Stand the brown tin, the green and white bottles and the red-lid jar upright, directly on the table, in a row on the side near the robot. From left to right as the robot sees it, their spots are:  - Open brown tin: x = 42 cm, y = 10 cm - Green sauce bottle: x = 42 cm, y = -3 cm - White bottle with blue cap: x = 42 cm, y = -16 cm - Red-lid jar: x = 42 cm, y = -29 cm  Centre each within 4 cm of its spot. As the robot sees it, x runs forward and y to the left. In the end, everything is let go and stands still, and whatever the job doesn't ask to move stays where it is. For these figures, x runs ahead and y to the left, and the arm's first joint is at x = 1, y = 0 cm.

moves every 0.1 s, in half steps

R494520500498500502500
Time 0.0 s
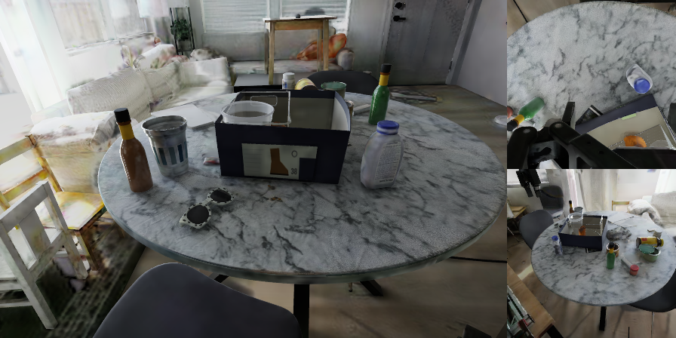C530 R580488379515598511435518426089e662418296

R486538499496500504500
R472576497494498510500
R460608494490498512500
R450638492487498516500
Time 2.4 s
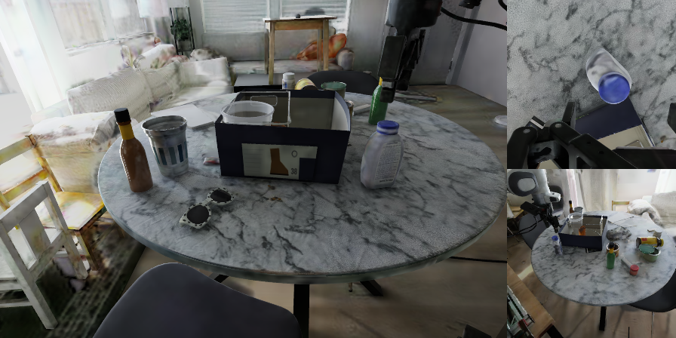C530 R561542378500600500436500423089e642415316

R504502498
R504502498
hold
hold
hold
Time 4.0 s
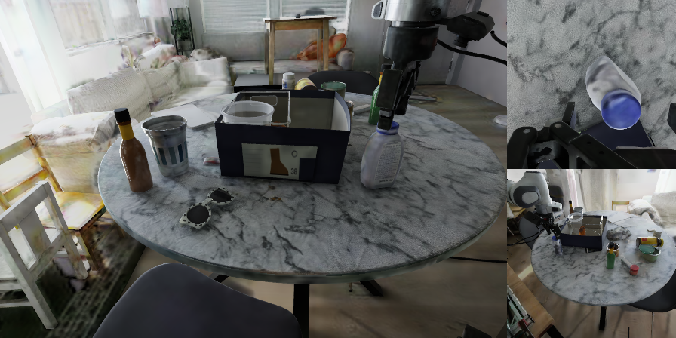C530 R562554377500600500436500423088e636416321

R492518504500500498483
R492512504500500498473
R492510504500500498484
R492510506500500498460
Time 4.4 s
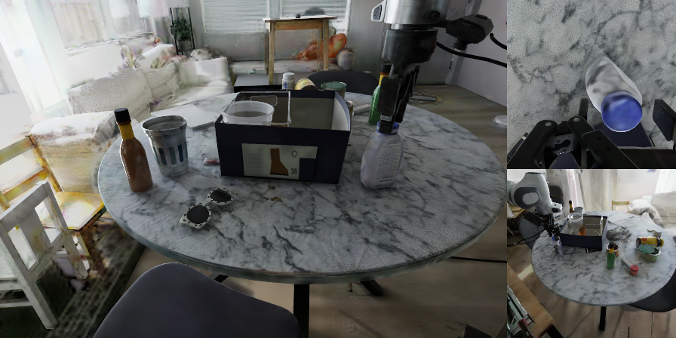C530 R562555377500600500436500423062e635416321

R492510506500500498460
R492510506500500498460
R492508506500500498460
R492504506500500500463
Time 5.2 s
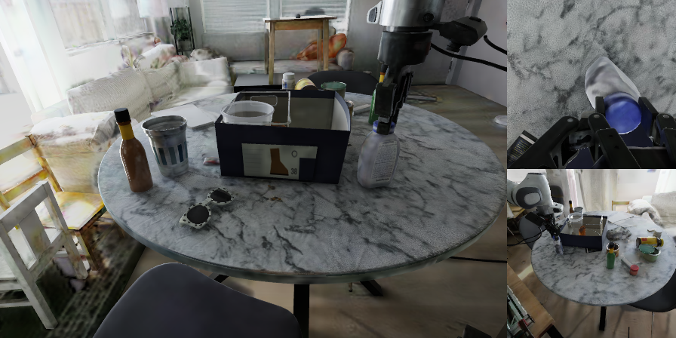C530 R560555378500600500436500423038e633416322

R504504498
R504504498
R504490498
R504478498
R506456498
R506432498
R506422498
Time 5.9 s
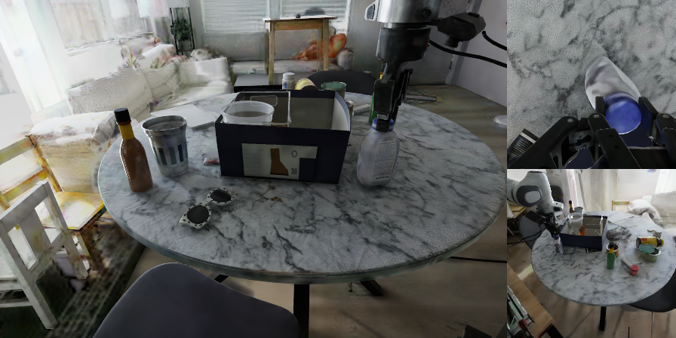C530 R560553378501600499436500423038e634416322

R508418496
R512434494
R514452493
R514468493
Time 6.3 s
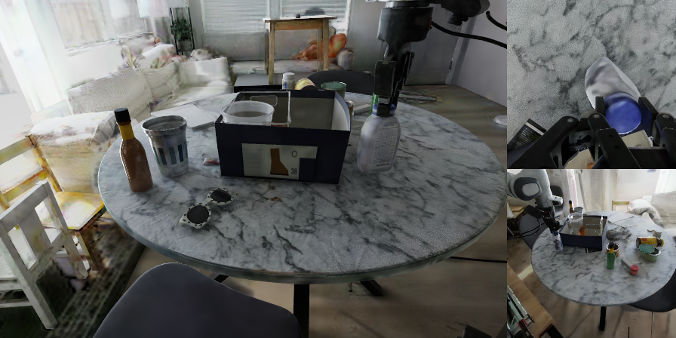C530 R559547378501600499436500423038e638416319

R514476493
R512480494
R510486496
R508492496
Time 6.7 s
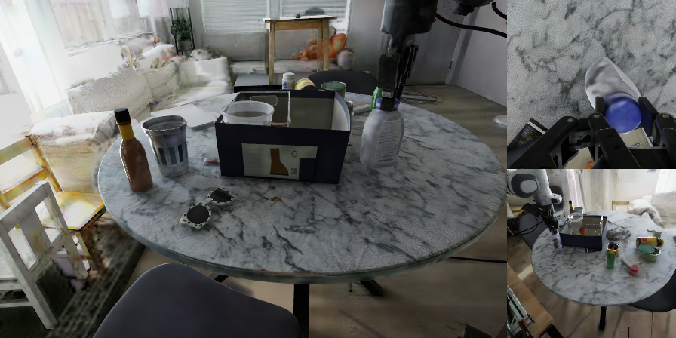C530 R560544378501600499436500423038e640415317

R508500498
R506504498
R502504500
R500504502
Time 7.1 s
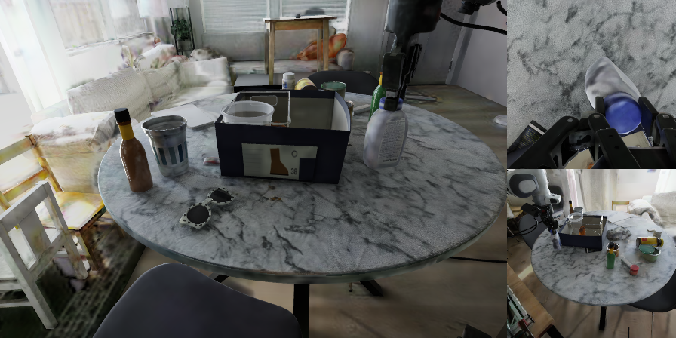C530 R561544377501600500436500423038e641415316

R498502504
R496502504
R496502504
R496502504
R496502504
R496502504
R496502504
R498502504
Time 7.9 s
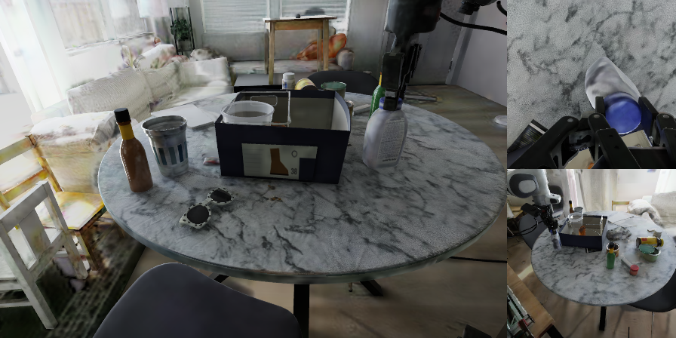C530 R561544377501600500436500423038e641415316

hold
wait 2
R515502517
R531504531
R560504562
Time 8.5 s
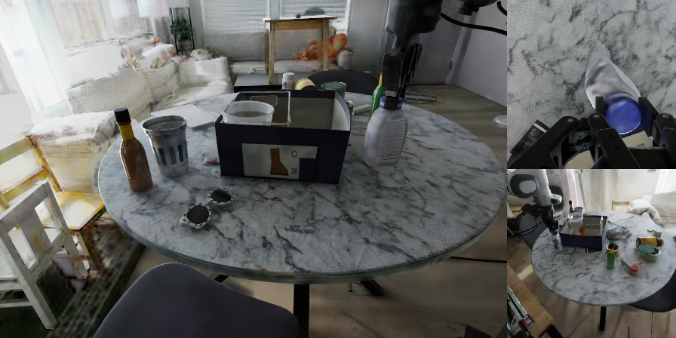C530 R563544380501600500435501424038e641415317

R585506585
R608508604
R622510615
R616516608498494502490
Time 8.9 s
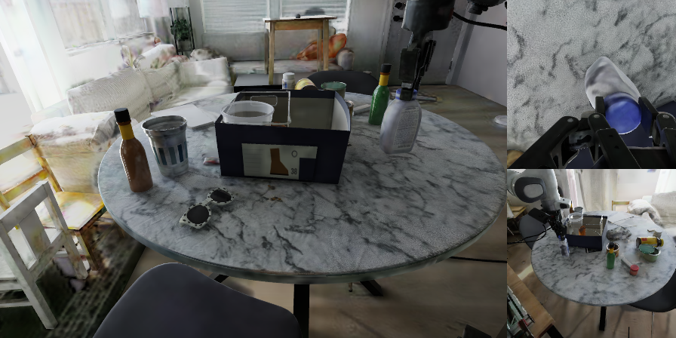C530 R578545395501600500434501425038e642415319

R606520600498494502490
R577534575498492502490
R554546558500492500490
R525548535500492500490
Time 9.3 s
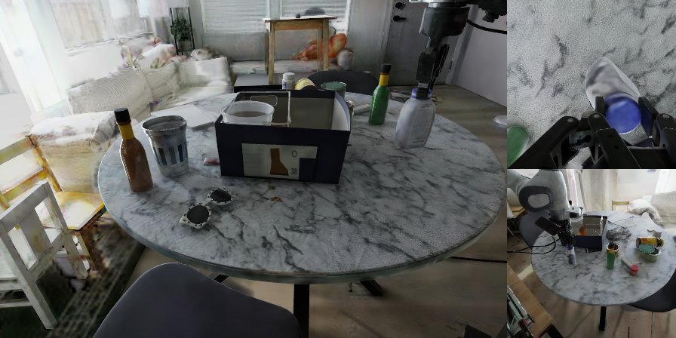C530 R592549407501600501434501425038e641416324

R507546520498492500490
R500536510498492500490
R498526508498494502490
R496514506
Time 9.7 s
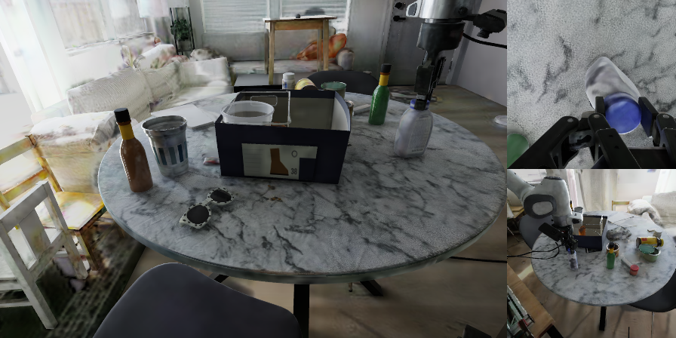C530 R593555408502600501435502424038e638417328

R496506506
R496504504
R496504502
R496504502
R496506502
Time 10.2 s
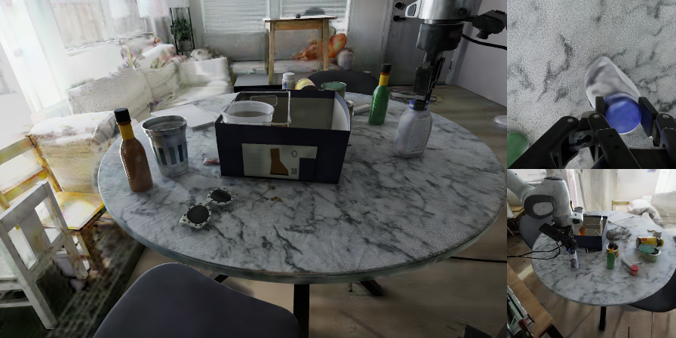C530 R593555408501600501435502424038e638417328

R496506502498496502539
R496506502498498502539
R496504500498500502539
R496504500498500500530
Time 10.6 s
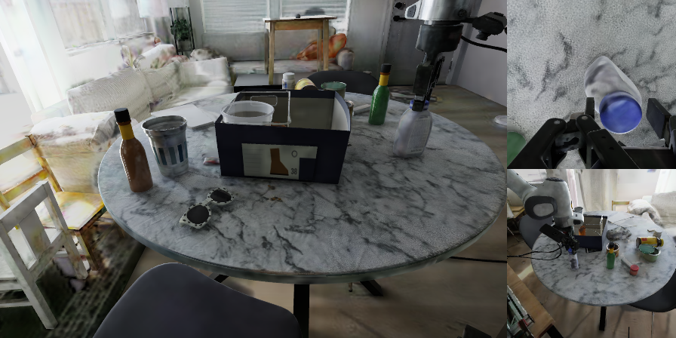C530 R593556409500600500436500423060e637417329

R498500498500500500521
R498498498500500500512
R498496498
R500496498
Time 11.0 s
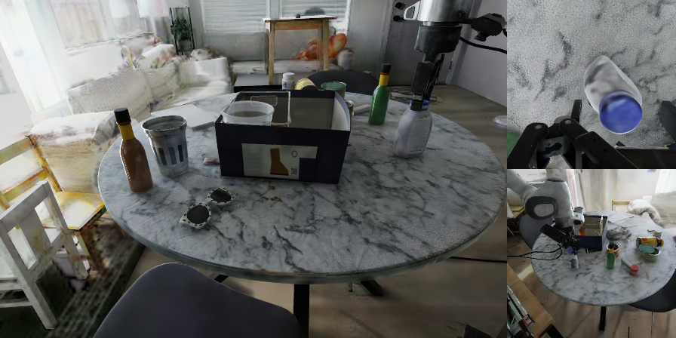C530 R592556409500600500436500423077e637417329

R500496498
R500498498
R500498498
R500498498
R502498498
R502498498
R502498498
R500498496
R500498496
R500498496
R500498496
R500498496
R500498496
R502498496
R502500496
R502500496
R502502496
R502500496
hold
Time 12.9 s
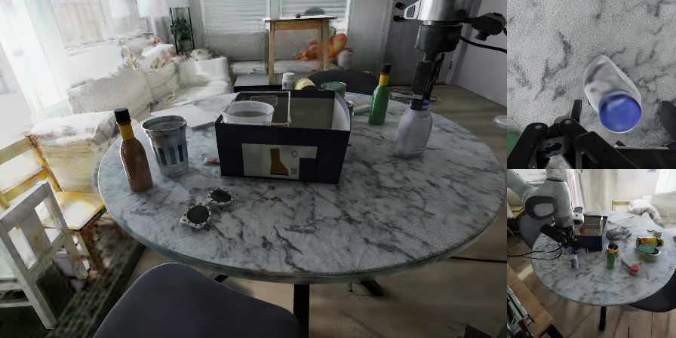C530 R592556409500600500436500423077e637417329

hold
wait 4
R500480500
R500458500
R509442518500496500500
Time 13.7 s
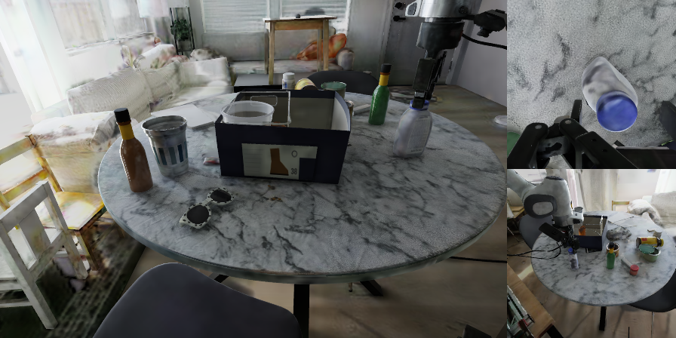C530 R592554408500600499436499423077e639417328

R519432539502492500500
R545450582502486498500
R570472617502480498500
R593500648502474496500
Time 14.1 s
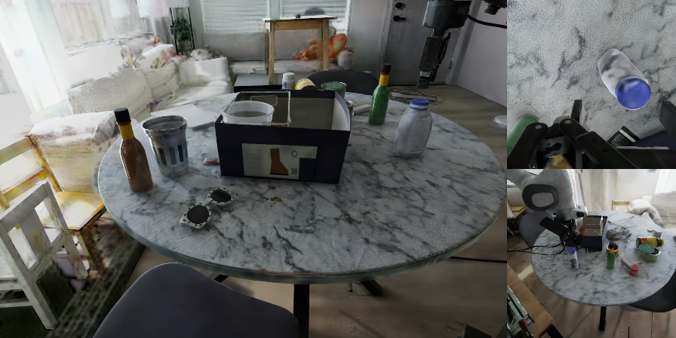C530 R597545416498600500439499421077e641416326

R602522666500470494500
R595540676498468494505
R585548683496466494505
R569552691496466496506
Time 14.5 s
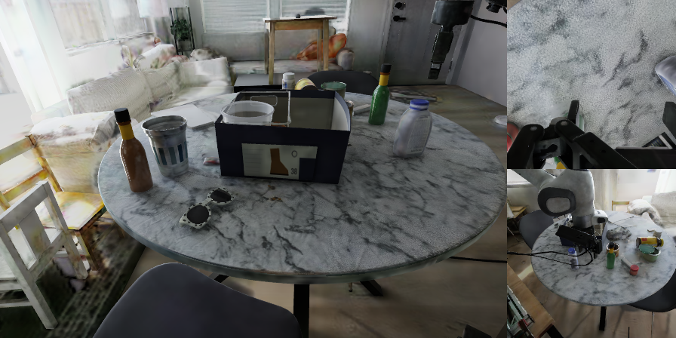C530 R612546437499600501449500414082e637420338

R559554696496464496500
R534554701498464496500
R516554705498464496500
R476554701498464498500
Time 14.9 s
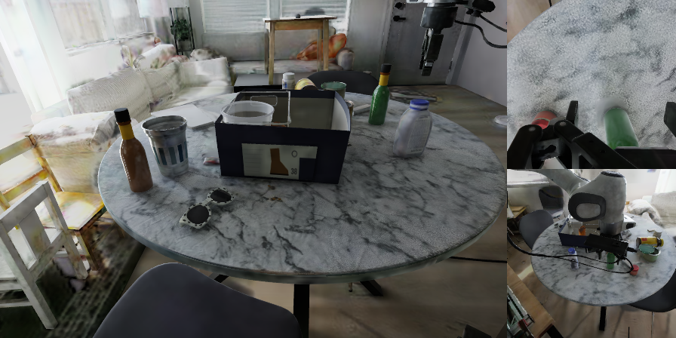C530 R618550462500600501462501408084e630430356

R448556700496464498500
R431564688496468500500
R425574677498470500500
R443586640498474500500
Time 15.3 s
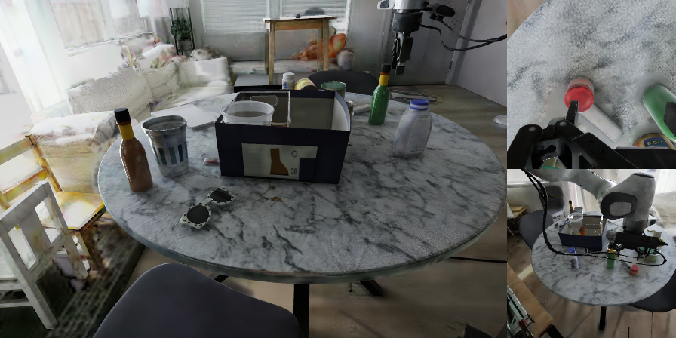C530 R609554484501600501474501403084e624445372

R462592607498476500500
R481576571498482502500
R494554548498488502500
R501534532498490504500
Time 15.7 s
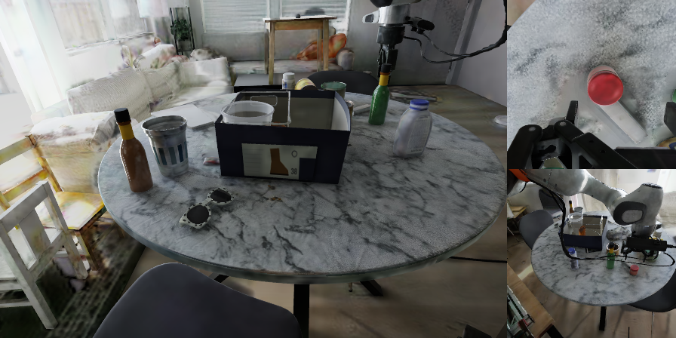C530 R605562493502600500480501402084e622457380

R501522524498492504500
R501518518498492504500
R499520514498494504500
R502524512
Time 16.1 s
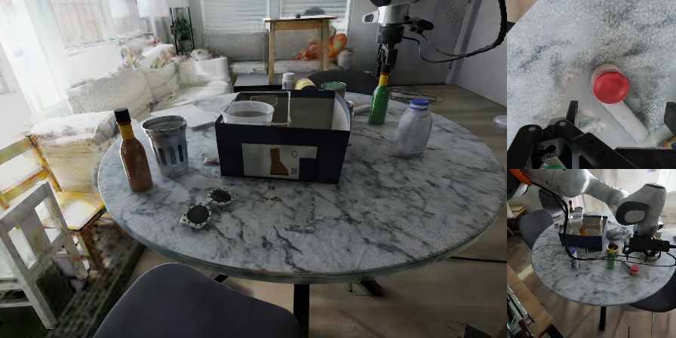C530 R605562494501600500482500402084e623459382

R502520510
R500514506
R498504502
R496496500
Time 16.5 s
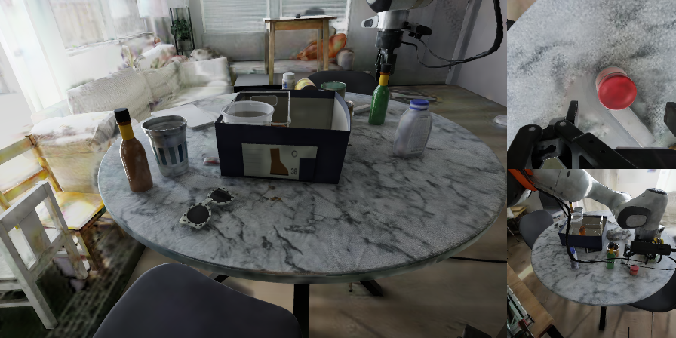C530 R606566496501600499483500401084e623462383

R498492498
R500492496
R502496494
R502496494
R502498494
R502498494
R502496494
R502496494
R502498494
R502498494
R502498494
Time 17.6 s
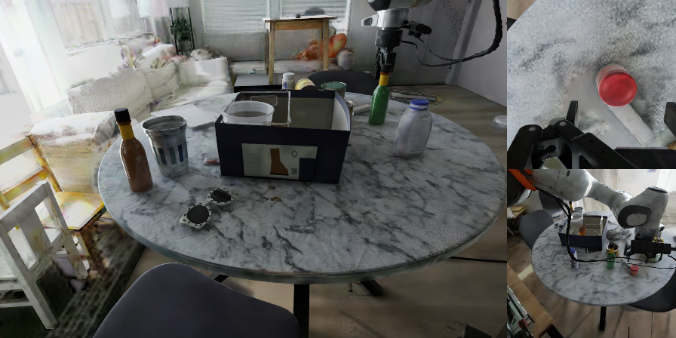C530 R605565496500600500483500401084e623462383

R502500494
hold
hold
hold
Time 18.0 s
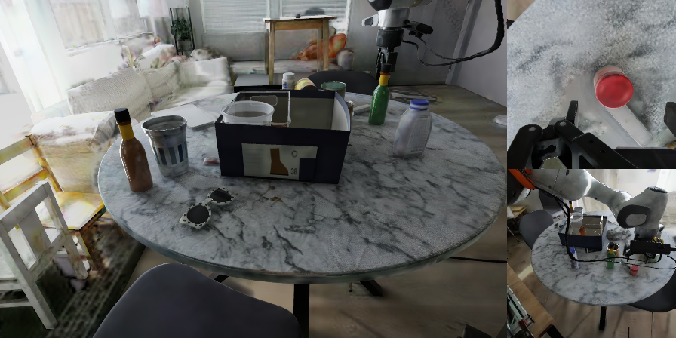C530 R606565495500600499483499401084e624461383

hold
R498500504
R498500504
R500520502
R502538500
R502560502
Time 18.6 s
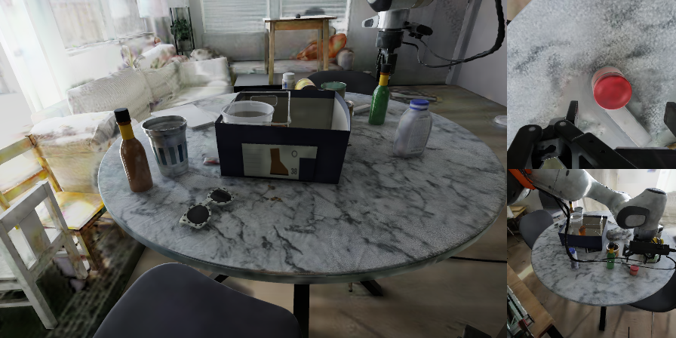C530 R606566494500600499483499401084e623462383

R502576504
R500574508
R496568510
R494552512
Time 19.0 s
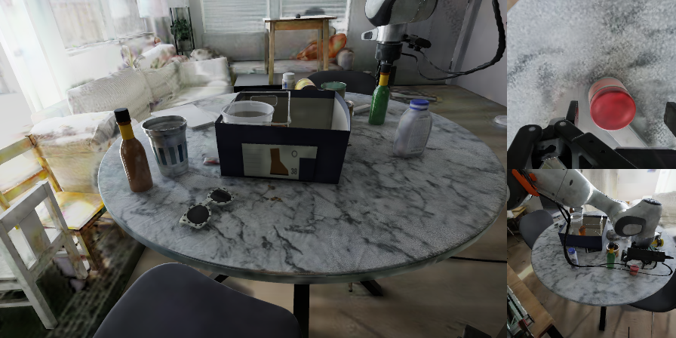C530 R607575493501600498483499401084e623464384

R493538514
R493526514504500502490
R493518516504500502490
R493516514504500502482
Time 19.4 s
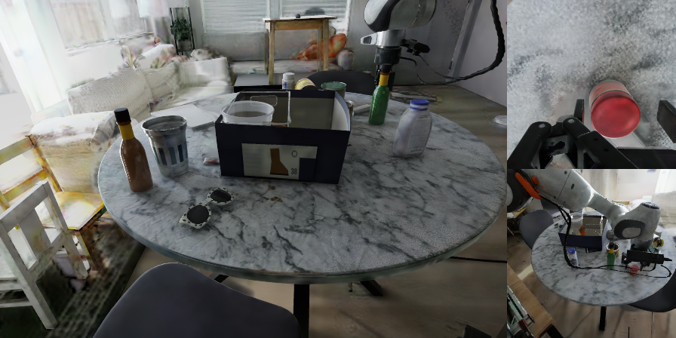C530 R607577493502600499483499401073e623466385

R494514512502500502489
R494514512502500502460
R496514512502500502460
R496514512502500502460
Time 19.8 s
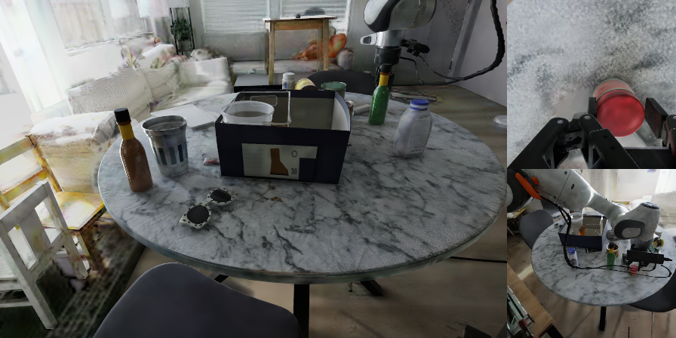C530 R606578494502600500483500401048e623466385

R496514510502500502460
R496512510500500502460
R496512510500500502460
R496512508500500502460
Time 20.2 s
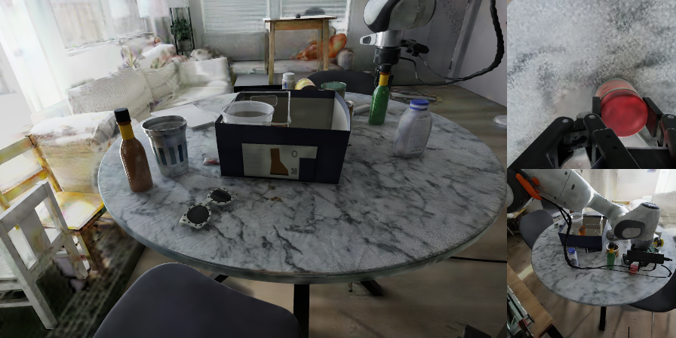C530 R606578494501600500483500401045e623466385

R498512506
R500512504
R500512504
R500512504
R500498504
R500486502
R500464502
R500440502
R500430500
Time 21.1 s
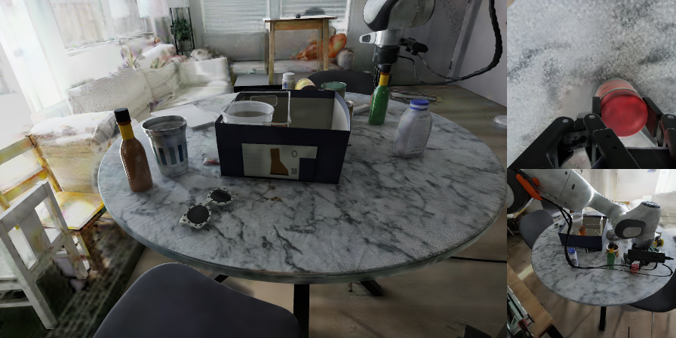C530 R605576496501600501483501401045e623466385

R502424496
R506436490
R509452486
R511466486
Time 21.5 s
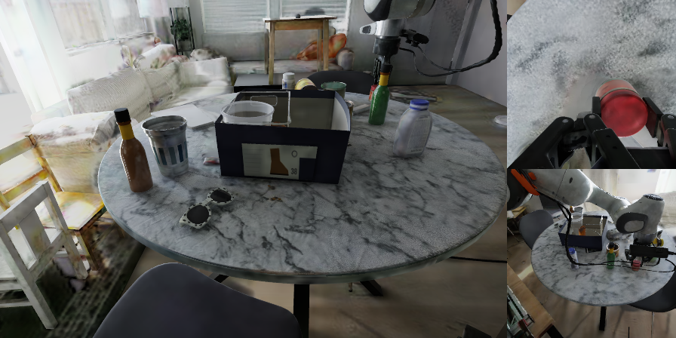C530 R605570497500600502483502401045e623464384

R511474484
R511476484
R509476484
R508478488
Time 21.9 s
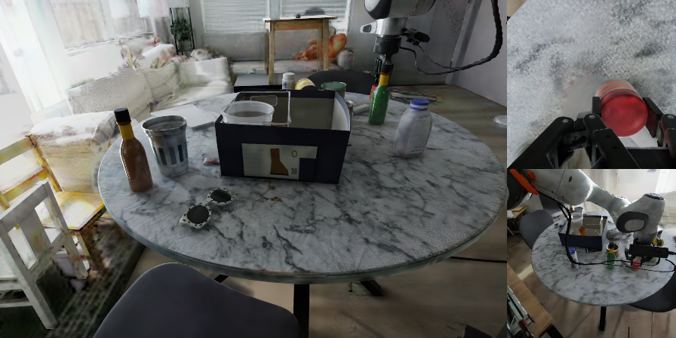C530 R605569496500600501483500401045e623463384

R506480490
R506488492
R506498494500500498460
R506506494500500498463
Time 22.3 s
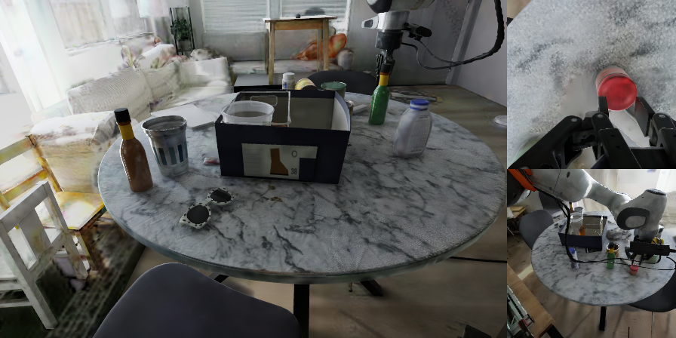C530 R605566495500600500483500401030e624462383

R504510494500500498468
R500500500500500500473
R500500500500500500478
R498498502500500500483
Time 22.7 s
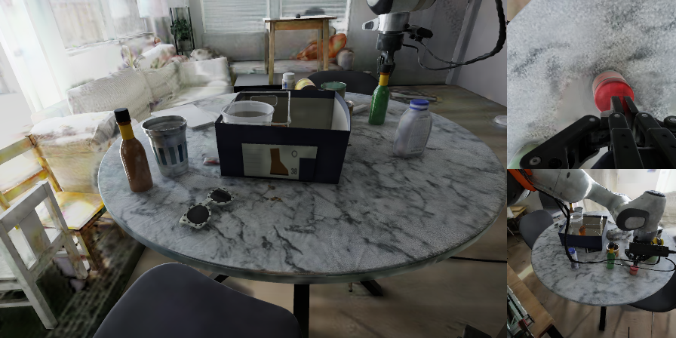C530 R606567494500600499483499401004e624462383

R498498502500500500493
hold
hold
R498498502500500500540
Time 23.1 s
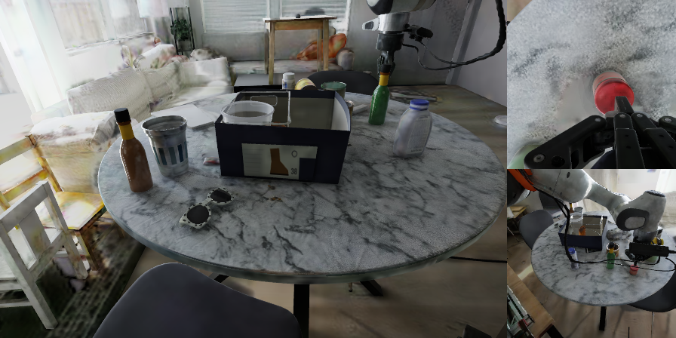C530 R606567494501600499483499401002e624462383

R498498502500500500540
R498498502500500500540
R498498502500500500540
R498498502500500500540
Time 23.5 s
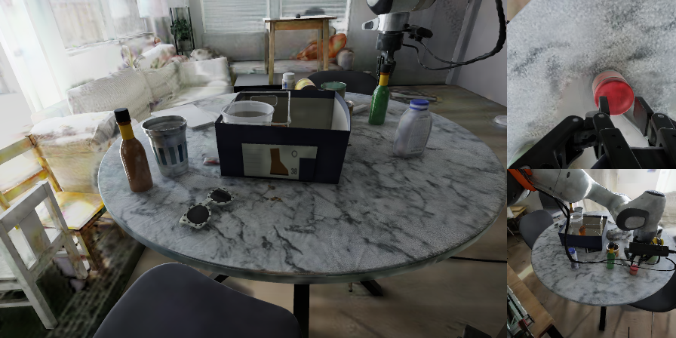C530 R606567494501600499484499401036e624462383

R500498502500500500540
R500500502500500500540
R500500502500502500536
R500500502500502500527
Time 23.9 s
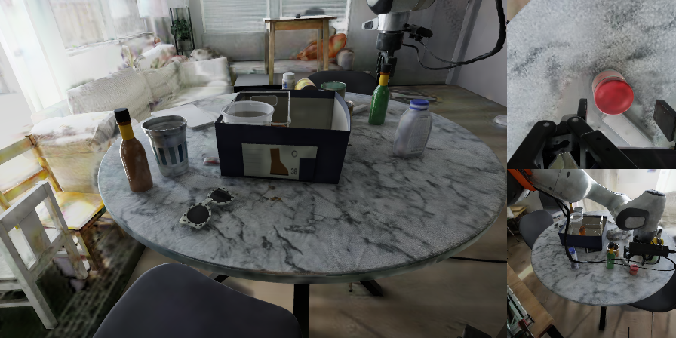C530 R606567494501600499483499401073e624462383

R500500502500500500517
R500500502500500500508
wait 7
R498518504
R494536506502500500500
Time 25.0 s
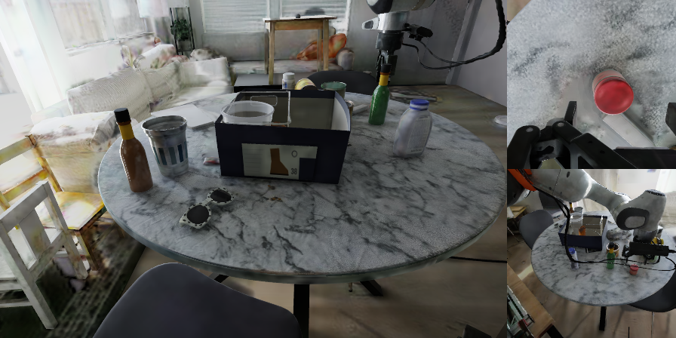C530 R606567494501600499483499401086e624462383

R494554506
R494570510
R495568514
R497560516
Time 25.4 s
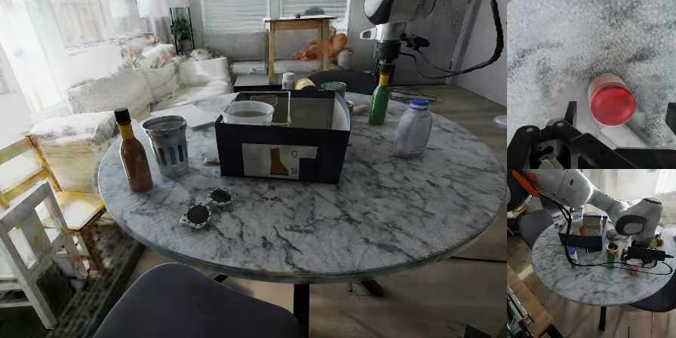C530 R605575493501600497483498401086e623465385

R497544516
R497530518506500502500
R497520516506500502488
R497514516506500502488
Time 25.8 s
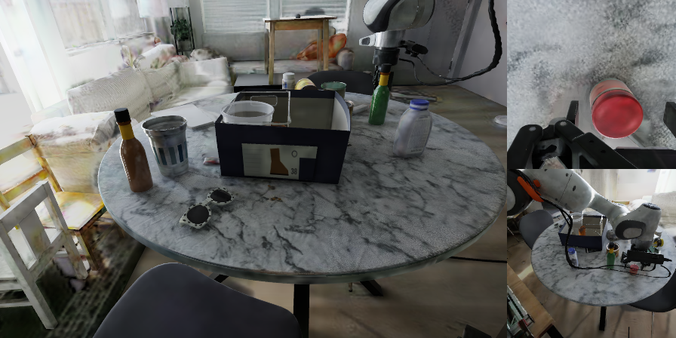C530 R605578493501600498483498401078e623467386

R497510514506500502480
R497510514506500502489
R498510512504500500460
R498512512504500500460
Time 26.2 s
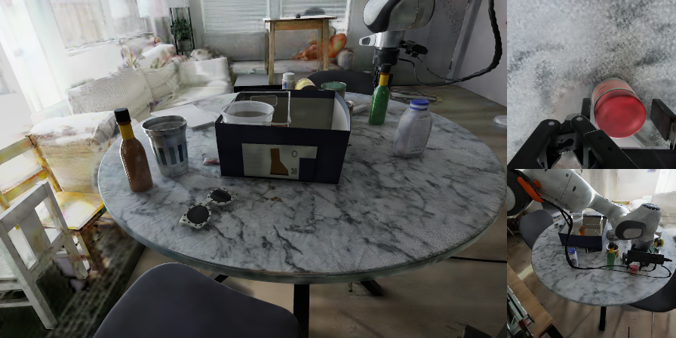C530 R605579494501600499483499401057e623467386

R498510510504500500460
R498508508502500500460
R498506504502500500460
R498506502500500500460
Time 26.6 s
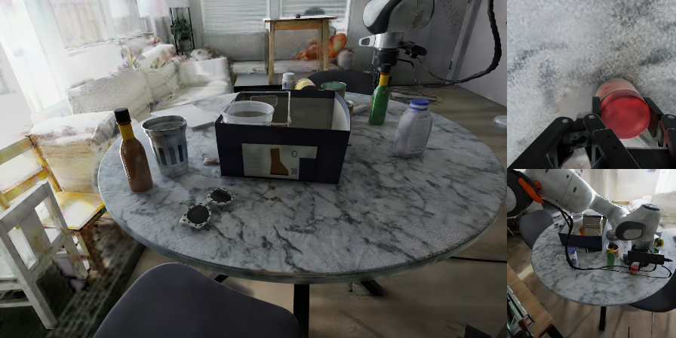C530 R605579495500600500483500401045e623468386

R498506502500500500460
R498506502
R498506500
R500506498
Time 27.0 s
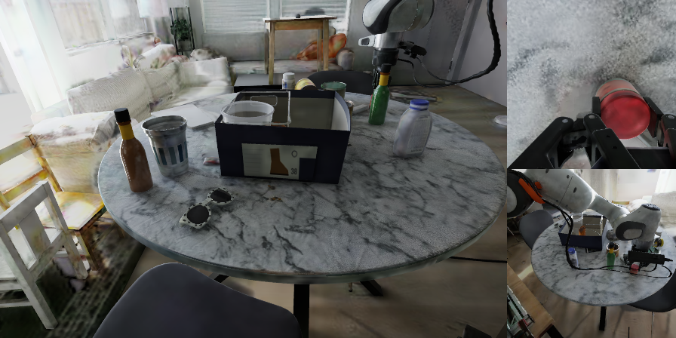C530 R605579495500600500483500401045e623468386

R500506498
R500492498
R500478498
R500456498
R500434498
R500424496
R504422488
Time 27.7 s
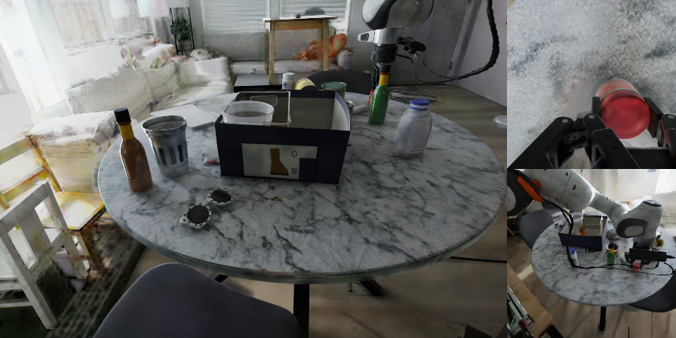C530 R604575497500600502484502401045e623467386

R507436484
R509452482
R511466480
R511474480
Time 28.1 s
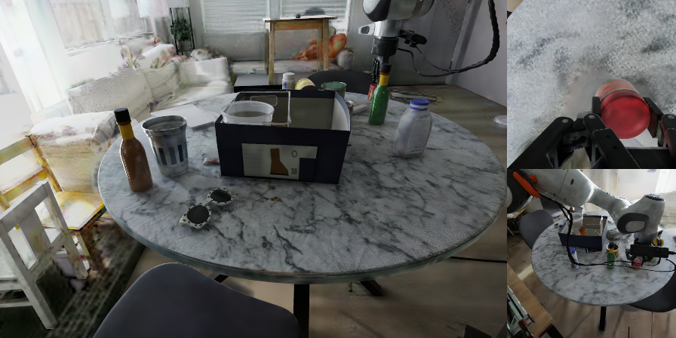C530 R603571498499600502484502401045e624465385

R513476480
R513476480
R511476482
R507480486
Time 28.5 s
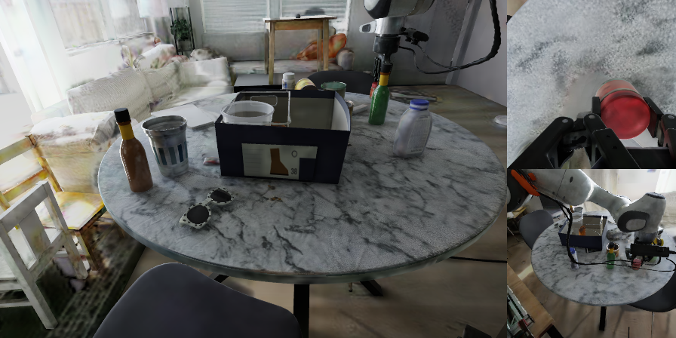C530 R605569497500600500483500401045e624464384

R504488488
R502498490
R500504492
R498506496
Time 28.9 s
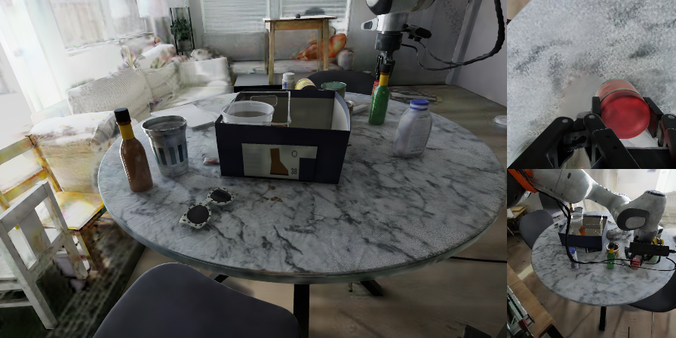C530 R605567495500600499483499401045e624462384

R496504500
R496502504
R496500506
R498500508
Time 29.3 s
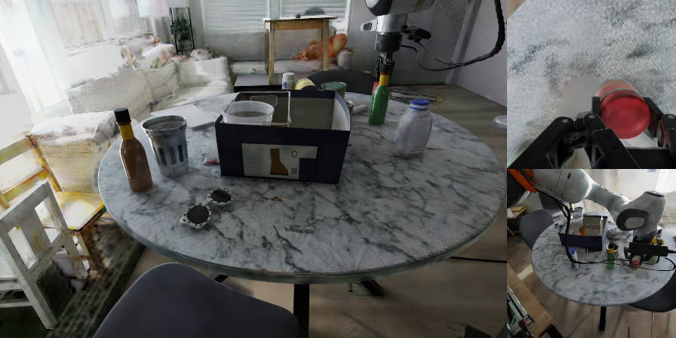C530 R605568494501600499483499401045e624462384

R500500508
R500500506
R500500504
hold
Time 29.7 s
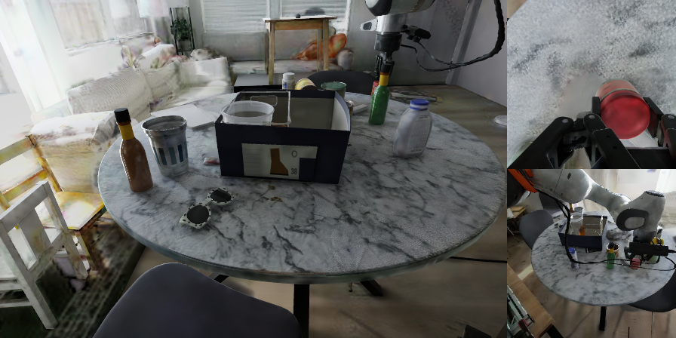C530 R605568495500600500483500401045e624462383

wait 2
R504486490
R509470480
R524468441
R536470403
R547486360
